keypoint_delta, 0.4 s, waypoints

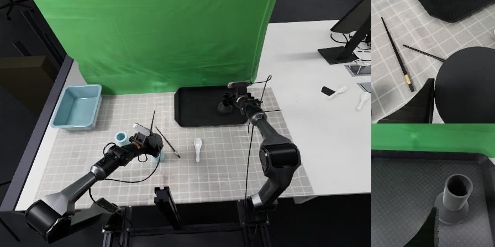R 220 755 641, -8 64 76, 100 0 10, 79. L -164 781 409, 36 71 60, 86 -1 -52, 80. Camera 950, -2 84 54, 100 2 0

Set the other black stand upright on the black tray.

R500500500496500499504500500 L501428499471495523539501478
